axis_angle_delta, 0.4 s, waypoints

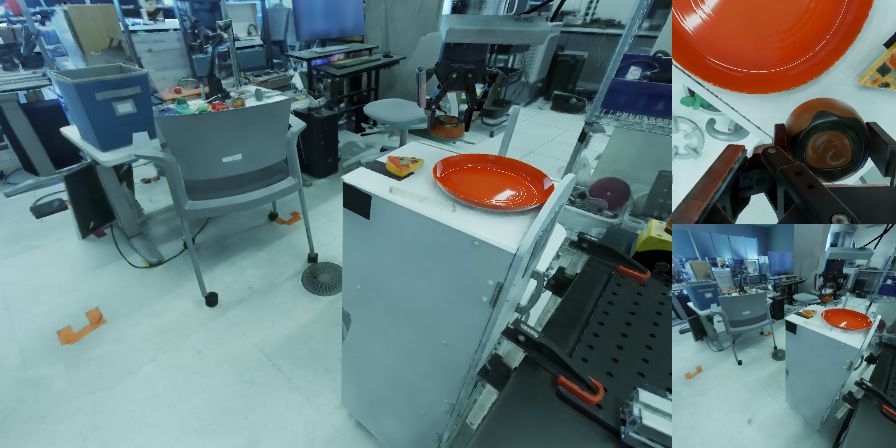R 616 -79 66, 2 0 -100, 68 73 1, 60. Camera 305 466 264, 62 -54 -57, -66 -75 -1

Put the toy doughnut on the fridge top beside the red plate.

position: 2.2 -0.8 -4.9; rotation: -0.15 0.87 0.47 1.1; gripper: 2.1
